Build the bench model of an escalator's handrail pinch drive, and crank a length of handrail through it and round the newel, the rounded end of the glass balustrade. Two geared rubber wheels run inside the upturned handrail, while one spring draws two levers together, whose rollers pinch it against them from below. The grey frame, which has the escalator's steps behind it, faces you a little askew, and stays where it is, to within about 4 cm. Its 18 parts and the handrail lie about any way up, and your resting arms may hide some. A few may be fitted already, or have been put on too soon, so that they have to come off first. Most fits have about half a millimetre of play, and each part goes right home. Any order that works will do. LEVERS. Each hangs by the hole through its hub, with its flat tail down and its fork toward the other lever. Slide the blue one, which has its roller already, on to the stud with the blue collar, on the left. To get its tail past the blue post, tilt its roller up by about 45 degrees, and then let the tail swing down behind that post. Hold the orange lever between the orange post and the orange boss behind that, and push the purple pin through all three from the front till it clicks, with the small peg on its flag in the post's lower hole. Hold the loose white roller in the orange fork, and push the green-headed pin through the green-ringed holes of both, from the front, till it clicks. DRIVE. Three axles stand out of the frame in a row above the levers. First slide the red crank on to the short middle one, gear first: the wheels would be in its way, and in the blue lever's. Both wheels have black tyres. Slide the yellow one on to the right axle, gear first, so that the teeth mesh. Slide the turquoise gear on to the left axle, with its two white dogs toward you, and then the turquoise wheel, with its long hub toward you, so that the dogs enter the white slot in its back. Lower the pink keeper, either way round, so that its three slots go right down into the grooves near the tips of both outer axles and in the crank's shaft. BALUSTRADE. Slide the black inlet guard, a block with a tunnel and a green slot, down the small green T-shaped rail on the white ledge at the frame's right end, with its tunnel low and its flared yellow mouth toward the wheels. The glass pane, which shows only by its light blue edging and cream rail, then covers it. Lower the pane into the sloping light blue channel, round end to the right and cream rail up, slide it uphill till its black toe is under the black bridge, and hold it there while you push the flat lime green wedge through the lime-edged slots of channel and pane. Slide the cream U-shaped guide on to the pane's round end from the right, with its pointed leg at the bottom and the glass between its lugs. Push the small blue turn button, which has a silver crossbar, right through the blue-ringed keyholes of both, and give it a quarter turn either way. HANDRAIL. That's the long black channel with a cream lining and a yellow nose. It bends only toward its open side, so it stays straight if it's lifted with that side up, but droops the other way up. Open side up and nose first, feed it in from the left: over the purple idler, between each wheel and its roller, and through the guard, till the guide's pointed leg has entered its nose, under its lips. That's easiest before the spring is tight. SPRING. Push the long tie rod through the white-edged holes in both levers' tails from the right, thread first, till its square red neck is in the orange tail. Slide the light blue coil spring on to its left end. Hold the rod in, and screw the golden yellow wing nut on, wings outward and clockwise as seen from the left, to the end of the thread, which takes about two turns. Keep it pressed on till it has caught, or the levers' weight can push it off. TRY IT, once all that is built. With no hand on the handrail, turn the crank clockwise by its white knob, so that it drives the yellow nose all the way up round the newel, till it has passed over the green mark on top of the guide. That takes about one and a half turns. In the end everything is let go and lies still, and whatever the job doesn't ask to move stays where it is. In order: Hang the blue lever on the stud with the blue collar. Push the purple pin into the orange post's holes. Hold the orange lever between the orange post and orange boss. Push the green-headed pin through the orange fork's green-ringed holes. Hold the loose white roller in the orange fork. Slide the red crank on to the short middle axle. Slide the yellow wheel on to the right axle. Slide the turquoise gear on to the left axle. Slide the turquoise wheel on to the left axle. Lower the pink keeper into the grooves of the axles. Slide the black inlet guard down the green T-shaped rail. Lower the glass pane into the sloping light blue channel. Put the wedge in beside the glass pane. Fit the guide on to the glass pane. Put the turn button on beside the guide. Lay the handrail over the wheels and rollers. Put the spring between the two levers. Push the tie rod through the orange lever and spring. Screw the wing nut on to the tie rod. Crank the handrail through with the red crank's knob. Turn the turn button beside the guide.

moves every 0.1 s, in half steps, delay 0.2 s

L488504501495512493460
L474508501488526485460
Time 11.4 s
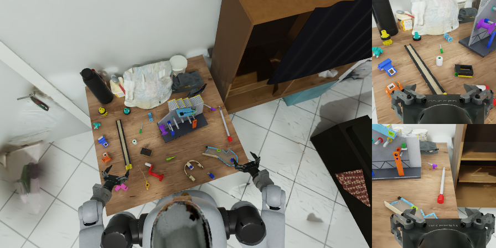C569 R573788313473557578594499533102e577748166 L404792297517561577598499480102e411738152

L440512512485530486460e355464561
L427514520485528488462e349450576
L421516526485526494474
L420514530486524497486
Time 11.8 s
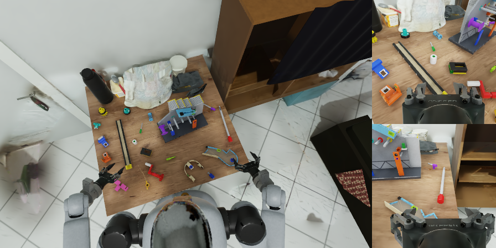C569 R573788313473557578594499533102e577748166 L400792299537564567592487462055e392734160

L430508533490520499500
L432508535490516503500e421448584
L436510537490516503500e426442591
L431510539489518505500
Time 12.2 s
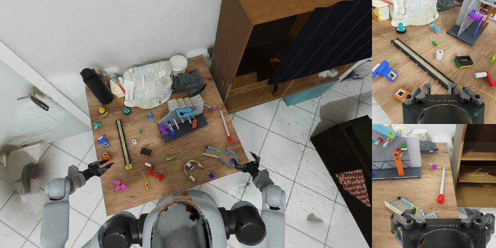C569 R573788313473557578594499533102e577748166 L387794305549568554583482448036e371726178

L451510521494510503500
L453506527495508506500
L450508533493514509500
L438502552495516513500
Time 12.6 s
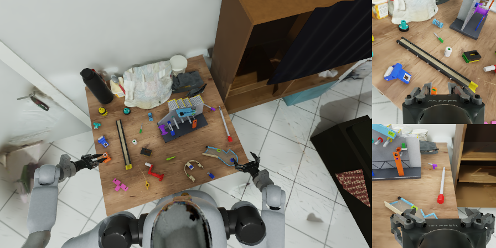C569 R573788313473557578594499533102e577748166 L376795311552573545578481440036e359716194

L457504530497508508500
L457508528497508510500
L456508538497512514500
L450500551496514516500
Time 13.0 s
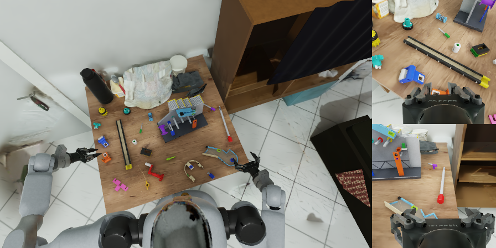C569 R573788313473557578594499533102e577748166 L367796319551577538573484433036e354708210

L460506532497508512500
L471514525497504510500
L483516524497504508500
L487512527499504508500
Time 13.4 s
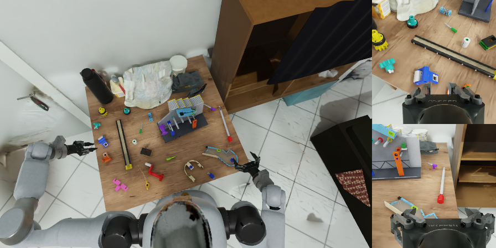C569 R573788313473557578594499533102e577748166 L360796327547582532568489428036e352698225

L488510519499502506500
L491510513
L493506513500502504500
L493506511
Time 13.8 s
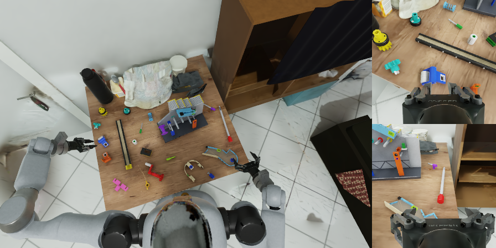C569 R573788313473557578594499533102e577748166 L359798332544584531567492426036e352693233

L495506510500502502500
L495506510500502502500
L493506511
L495504508500500502500
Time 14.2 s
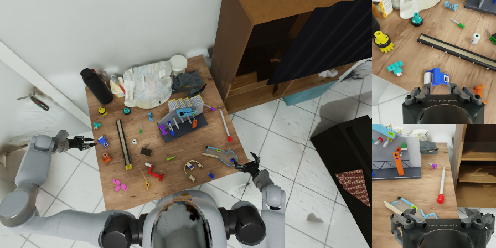C569 R573788313473557578594499533102e577748166 L358799334543585530566493425036e353692237

L496502504
hold
hold
hold
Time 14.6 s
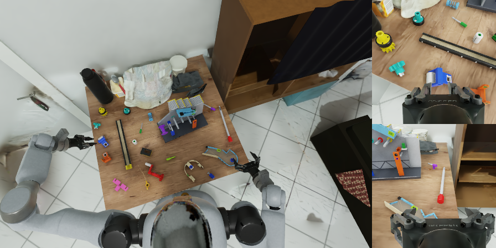C569 R573788313473557578594499533102e577748166 L357800336543585530566494425036e353691240

L508516505
L513528509498500502500
L515530508
L508518505
L506516503
L505514507
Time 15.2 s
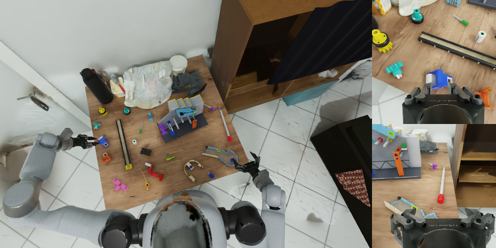C569 R573788313473557578594499533102e577748166 L359804337542586529566493425036e354691243

L507512507
L505510507
L506510505
L504506504
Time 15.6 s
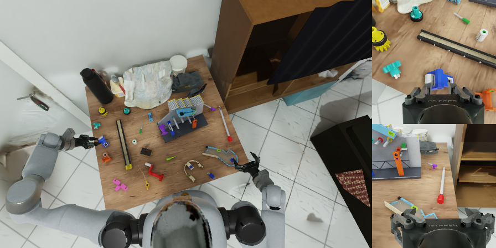C569 R573788313473557578594499533102e577748166 L360807338542586529566493425036e354691246

L504506504
L505506507
L506506505
L502502504500500500464
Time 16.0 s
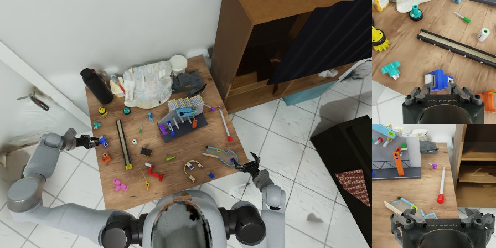C569 R573788313473557578594499533102e577748166 L361809338542586529566493425036e355691247

L500500504500498500464
L500498502502498500476
L500500500502500500481
L500500500500500500482
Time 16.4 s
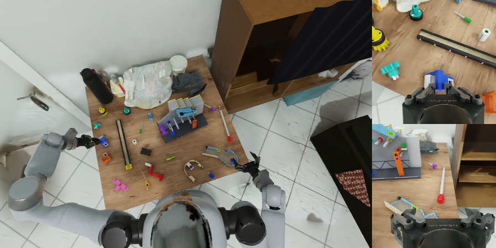C569 R573788313473557578594499533102e577748166 L362809339541586529566494425019e355691248

L500500500500500500482
hold
hold
hold
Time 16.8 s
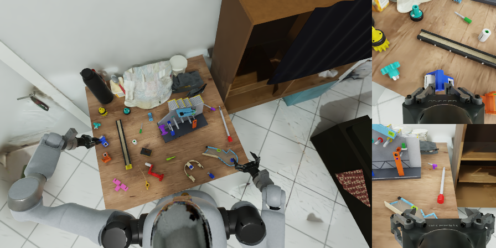C569 R573788313473557578594499533102e578749167 L362809339541586529566494425019e355691247

hold
R485496512497488510460 L500486500
R467490525494476519460 L500470500
R473488529494476517460 L520452498504504500490
R475492524492480515460e589488550 L543444497506510501490
R476494520492482515469e586474543 L555444496508512499490
